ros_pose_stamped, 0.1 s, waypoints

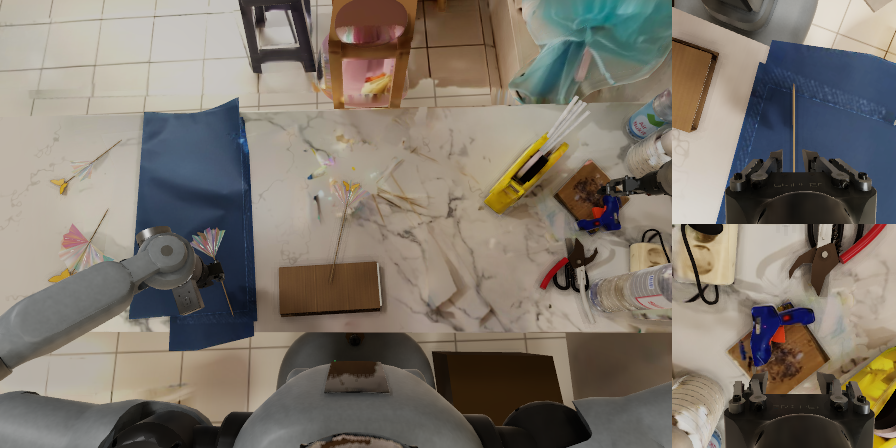R 457 -591 120, 19 3 -98, -3 100 2, 59. L 259 329 65, 0 -1 -100, -38 92 -1, 25. Camera 141 4 1055, 25 4 -97, 1 -100 -4
right_pose: {position: {x: 0.4573, y: -0.5913, z: 0.1196}, orientation: {x: -0.013, y: 0.995, z: 0.012, w: 0.095}}
right_gripper: {position: 0.0590}
left_pose: {position: {x: 0.2594, y: 0.3287, z: 0.0645}, orientation: {x: 0.194, y: -0.981, z: 0.004, w: 0.000}}
left_gripper: {position: 0.0246}

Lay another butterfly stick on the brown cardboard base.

right_pose: {position: {x: 0.4602, y: -0.6246, z: 0.1168}, orientation: {x: -0.015, y: 0.995, z: 0.002, w: 0.099}}
right_gripper: {position: 0.0597}
left_pose: {position: {x: 0.2593, y: 0.3311, z: 0.0466}, orientation: {x: 0.197, y: -0.980, z: 0.000, w: 0.000}}
left_gripper: {position: 0.0237}
